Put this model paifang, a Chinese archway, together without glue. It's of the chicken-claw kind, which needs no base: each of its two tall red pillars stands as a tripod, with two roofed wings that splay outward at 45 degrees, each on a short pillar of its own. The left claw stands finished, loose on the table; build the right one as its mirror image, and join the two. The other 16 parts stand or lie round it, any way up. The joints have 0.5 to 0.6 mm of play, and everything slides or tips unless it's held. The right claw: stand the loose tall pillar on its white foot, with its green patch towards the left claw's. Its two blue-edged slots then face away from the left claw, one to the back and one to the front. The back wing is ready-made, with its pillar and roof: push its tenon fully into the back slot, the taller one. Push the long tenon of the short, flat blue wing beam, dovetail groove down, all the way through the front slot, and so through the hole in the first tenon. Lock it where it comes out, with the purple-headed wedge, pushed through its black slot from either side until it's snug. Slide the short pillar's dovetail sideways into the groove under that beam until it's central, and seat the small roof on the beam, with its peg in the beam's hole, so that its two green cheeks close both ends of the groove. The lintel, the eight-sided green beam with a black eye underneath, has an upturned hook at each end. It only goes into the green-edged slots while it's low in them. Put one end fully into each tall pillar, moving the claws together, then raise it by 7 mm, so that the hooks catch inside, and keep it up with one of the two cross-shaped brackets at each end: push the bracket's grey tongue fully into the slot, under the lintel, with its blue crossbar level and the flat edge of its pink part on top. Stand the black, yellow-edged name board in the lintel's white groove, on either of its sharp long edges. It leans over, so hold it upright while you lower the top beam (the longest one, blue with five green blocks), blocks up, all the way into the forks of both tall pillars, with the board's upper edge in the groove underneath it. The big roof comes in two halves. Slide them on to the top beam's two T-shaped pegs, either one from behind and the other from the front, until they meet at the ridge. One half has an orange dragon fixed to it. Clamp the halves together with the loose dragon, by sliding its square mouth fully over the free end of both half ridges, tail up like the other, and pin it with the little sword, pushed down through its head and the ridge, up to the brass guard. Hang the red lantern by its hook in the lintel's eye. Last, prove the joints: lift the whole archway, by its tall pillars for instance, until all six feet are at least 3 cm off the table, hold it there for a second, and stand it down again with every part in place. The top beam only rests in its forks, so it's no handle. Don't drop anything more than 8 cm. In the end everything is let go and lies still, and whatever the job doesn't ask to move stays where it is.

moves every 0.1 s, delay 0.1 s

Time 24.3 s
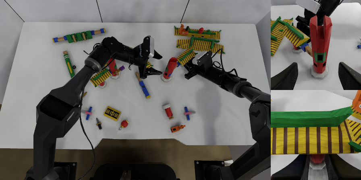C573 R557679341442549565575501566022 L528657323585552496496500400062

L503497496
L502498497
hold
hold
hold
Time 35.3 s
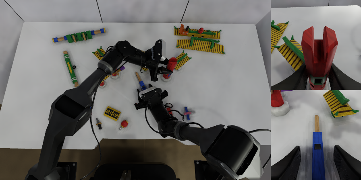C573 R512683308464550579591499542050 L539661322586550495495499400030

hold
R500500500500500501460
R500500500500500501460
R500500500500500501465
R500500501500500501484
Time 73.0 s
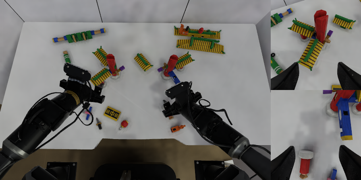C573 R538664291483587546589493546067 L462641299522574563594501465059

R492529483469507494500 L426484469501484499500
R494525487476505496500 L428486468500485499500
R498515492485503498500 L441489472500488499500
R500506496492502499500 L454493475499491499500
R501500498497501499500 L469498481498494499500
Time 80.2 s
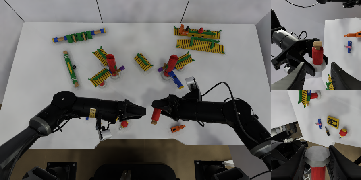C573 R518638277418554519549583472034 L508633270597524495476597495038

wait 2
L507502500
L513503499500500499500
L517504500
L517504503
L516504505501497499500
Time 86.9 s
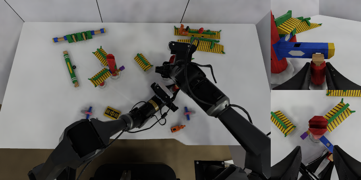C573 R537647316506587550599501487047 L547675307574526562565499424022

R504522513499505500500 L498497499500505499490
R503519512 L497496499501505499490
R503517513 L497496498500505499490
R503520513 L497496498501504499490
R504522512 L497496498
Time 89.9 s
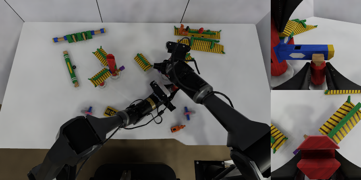C573 R539661324509587549598500482030 L546674307579524557559498419022

R499492501
R499492501
R498493502
R498494502
R498496502
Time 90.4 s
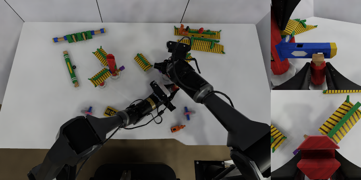C573 R539660324510587548598499481030 L546674307579524557559498419022

R499497501
R499498500
R499498500
R499498500
R499498500
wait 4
L502502500
L503504500499499500490
L503503500
L503503500
L503503500
L503504500
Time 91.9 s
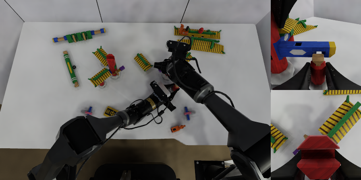C573 R539660324510587548598500481030 L546674307579524557559498419022

L503504500
L503504500
L502503500
L501502500
L500502500
L500502499
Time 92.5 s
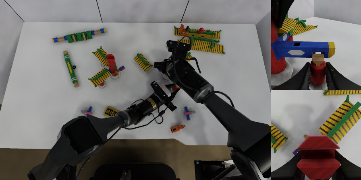C573 R539660324509587548598500481030 L547675307578524557559497420022

L500502499
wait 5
L500500501
L500499502501501501490
L501499502
L501499502
L501499503
L502499504
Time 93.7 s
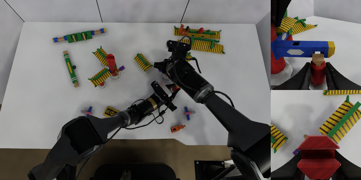C573 R539660324509587548598500481030 L547675307578525557559498420022

L503499504
L503499504
L504499505
L505500505
L506501505
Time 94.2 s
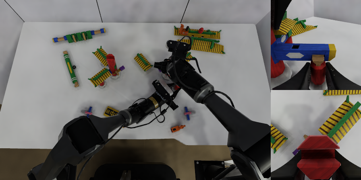C573 R539660324510587549598500481030 L549675309578524557559498420022

L506500506
L504500505
L502501503
L501501502
R498501499 L500501502
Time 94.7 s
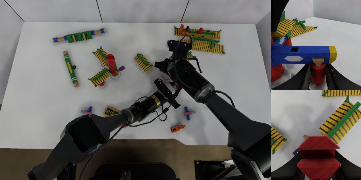C573 R540660324510587549598499482030 L551674310578524557559498419022

R498501499 L500501502
R498501499 L500501502
hold
hold
hold
hold
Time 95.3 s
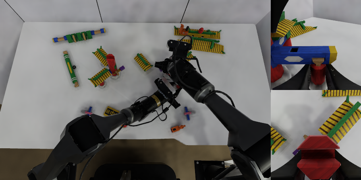C573 R540660324510587549598499482030 L551674310579524557559499419022

L499500501500499499490
L498500500
L498500500
L498500499
L498500499
L498500499
L500500500
L501500501
L503500503
L505500504
L505500504
R498501499 L503500502
R497501498 L501501502
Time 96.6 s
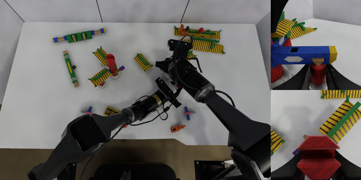C573 R541659325511586550598498482030 L552674311579523557559499419022

R496501497
R496501498
R496501498
R496501498
R496501497
R496501497 L500501500
R496501498 L498501499
R496501498 L497501499
R496501497 L496502498
R496501497 L496502498
R496501498 L497501498
R497501498 L497501499
R498500498 L497501499
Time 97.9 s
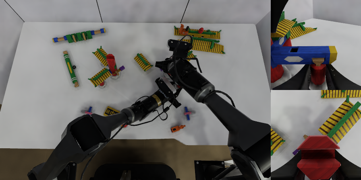C573 R541660325511586550598498482030 L552674310579523557559499419022

R497500498 L498501499
R497500499 L498501499
R498500499 L498501499
R497500498 L498501499
R497501499 L498501499500499499490
R498501499 L498500499501499498490
R498500499 L497500499
R498500499 L498500499
L498500499
hold
L501500501
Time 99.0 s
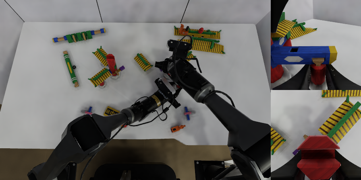C573 R540660325511586549598498482030 L551674310579522557559499419022

L503499502
L505499504
L506499505
R498500499 L505499504
R496500498 L503500503
R495500498 L501500503
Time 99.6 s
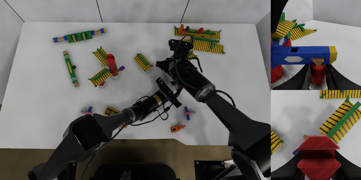C573 R541660325511586550598498482030 L553674311579521557559499419022

R495500498 L501500502
R495501497 L501500502
R495500497 L501500502
R495500498 L501500502
R495501498 L501500502
R495501497 L500500501
R495500497 L498500500
R495500498 L497500499
R495501498 L496500499
R495501497 L497500499
R495500498 L497500499
R496500498 L498500499
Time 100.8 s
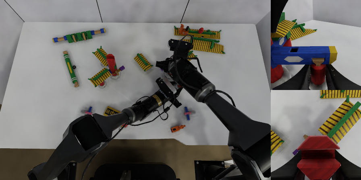C573 R541660325511586549598498482030 L552674311579521557559499419022

R496500498 L498500500
R496500498 L498500500
R496500498 L498500500
R496500498 L498500499
R496500498 L498500500
R496500498 L497500499
R496500498 L497500498
R496500498 L496500498
R497500498 L497500498
R497500499 L497500498
R497500499 L498500499
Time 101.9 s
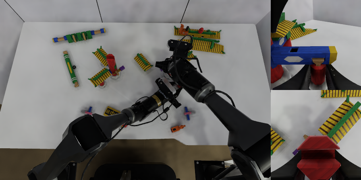C573 R541660325511586549598498482030 L552674310579521557559499419022

R498500499 L500500501
R498500499 L503500503
R498500499 L505499504
R498500499 L507499505
R496500499 L505499504
R495500498 L503500503
R493501497 L501500502
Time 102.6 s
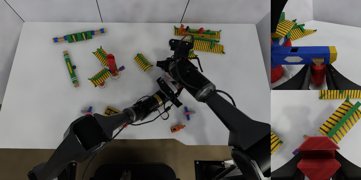C573 R542659325512586550598497481030 L553674311579521557559499419022

R493501497 L501500502
R493501497 L501500502
R493501497 L501500502
R493501497 L501500502
R493501497 L501500502
R493501497 L500500501
R493501497 L499500500
R493501497 L498500499
R493501497 L497500499
R493501497 L497500499
R493501497 L497500499
R494500497 L497500499
R494500497 L498500499
R494501497 L498500499
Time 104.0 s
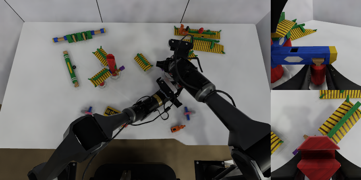C573 R542660325512586549598497482030 L553674311579521557559499419022

R494500497
R494500497
R494501498
R494502498 L497501499
R494504498 L496503498
R495505498 L495504497
R495506498 L495504497
R496507499 L495504497
R497507499 L495504497
R497505500 L496503498
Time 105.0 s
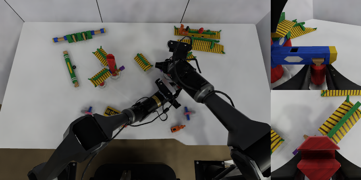C573 R541661324511587549598498481030 L551676310579521557559499419022

R498504501 L497501499
R499503501 L497501499
R499503501 L497501499
R499503501 L498501499
R499503501 L498501499
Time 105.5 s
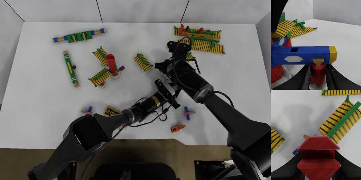C573 R540661324511587549598498482030 L551676310579521558559499419022

R500503501
R500503501
R500503501
R501502501
R501502501
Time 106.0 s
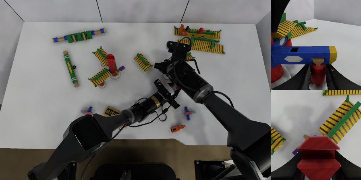C573 R540661324510586549598499481030 L551676310579521558560499420022

R501502500
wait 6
R501501500499500499515 L500500499500501500515
R501501500499500499515 L500500499500501500515
R501501500500500500512 L501500500500501500511
R505500501500499497500 L501497501
R506500501499499496500 L501496501
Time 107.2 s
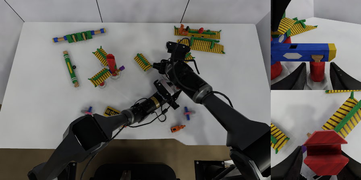C573 R538662324508587549598503480044 L550677309579522558559498420035

R506499501499499497500 L501496502
R506499501500499497500 L501497502
R502487495 L494497498
R499475488 L488496495501499499500
R499466484 L483496491
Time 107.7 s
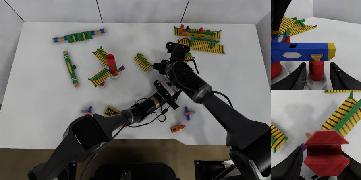C573 R539661323510587548598500481044 L549678308579523557559498419035

R497460482 L482494489
R497460481 L470486490499497503500
R496463479 L459480492496496508500
R504483482500490501500 L444475492493494512508
R513502485500479501500 L433475491491493515508
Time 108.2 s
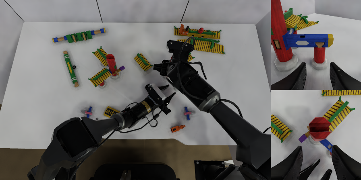C573 R537648316509586549599499484044 L536672303576530558561499421039

R518517487501470501496 L427477489490492515507
R520523489501467501500 L426478488489491515500
R517520491502469501495 L426478488490491513506
R514516492503471501500 L426478486490491511505
R512513493503474502500 L426478486491490509506
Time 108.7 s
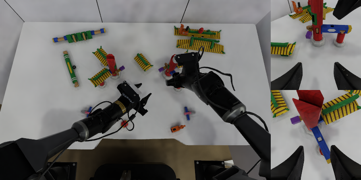C573 R546658311489588546596498526038 L506660299561551561570501429050

R512511494503475502500 L426478485491489507500
R510509495503479502500 L427478485492488506506
R509508496503481501500 L427478484492487505500
R506505497503486501500 L428479484493486504500
R505503498503489501500 L428479483493484503500
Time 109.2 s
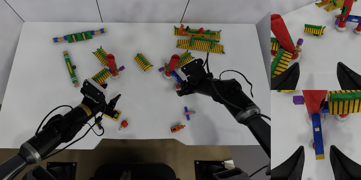C573 R551664308474588541584500555038 L475648294546560566582501442057

R503500499502494501500 L428478483494483503500
R502499500502498501500 L428478483494482502500
L429477483494480502500
L432474484494478501500
R500497501 L439474486494479500500
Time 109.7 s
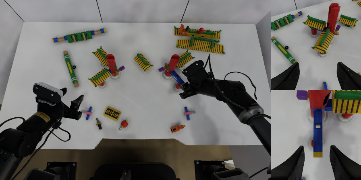C573 R552664307472587540580499560038 L444638288523566571595501469057

R500497501 L445477487494480500500
R500497501 L460482489494485500500
R500498501 L470486492495488500500
R500498500 L485491495497494499500
L494495497
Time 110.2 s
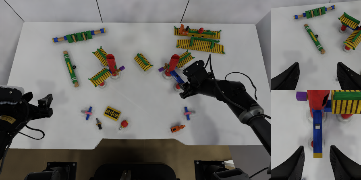C573 R552664308471587541581500559038 L426631284506571570600500492057

L500498499
L502498499
L503498500
L503498500
L502498500
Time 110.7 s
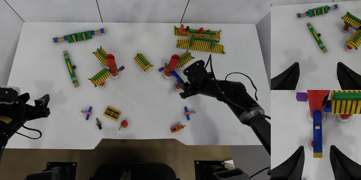C573 R552664308471586541581500559038 L425631284505572569600499493057

L502498500
hold
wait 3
R498504504
R496508507501501499500
R494515510
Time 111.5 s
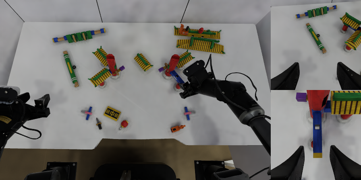C573 R552664308471586542581499558038 L426630284506572569600499493057

R493522512
R493522509
R494519506
R495513503
R496509501
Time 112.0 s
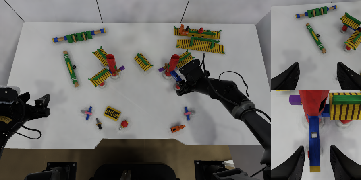C573 R550669312472586544582498557038 L426630284506572569600499493057

R497507500
R497507499
R497506499498499499462
R498506499498499499462
R498505499499499500478
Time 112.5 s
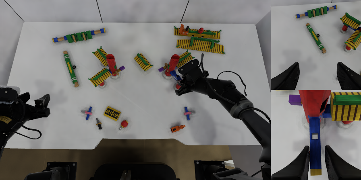C573 R549670312472586543582498557016 L426630284506572569600499493057

R500504500499500500485
R500504500499500499485
R500503499499500500485
R500503499
R500503499
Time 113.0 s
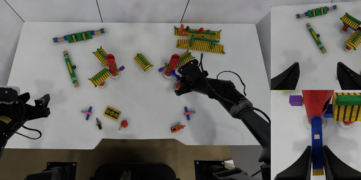C573 R549670312472586543582498557016 L426630284506572569600499493057

R500503499
R500503499
R500503499
R500503499
R500503499
R500503499
R500503499499500500515
R501503499499500500515
R500502499499500500511
R500497500
R500494501
R500494501
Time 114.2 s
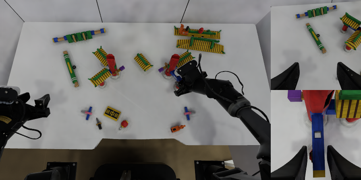C573 R549673312473587541582499558029 L426630284506572569600499493057

R500495501
R502486497
R505478493502500500500
R506474490
R509474489
R489481487501495500511
R467486485501489500511
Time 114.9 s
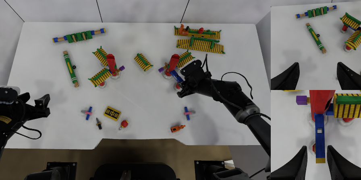C573 R550665309471586542581498559032 L426630284506572569600499493057

R443489484502484500515
R429489485502481501510
R424490490502481501515
R422493493501482501511
R422497500500486501515
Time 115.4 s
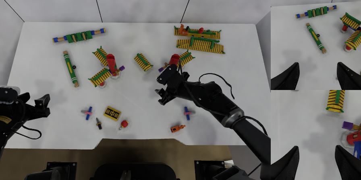C573 R521659302458584535562498578059 L426630284506572569600499493057

R422499507500489501511
R438506528499499500513
R453512545498507500509
R491518559497516498500
R523522566497522497500
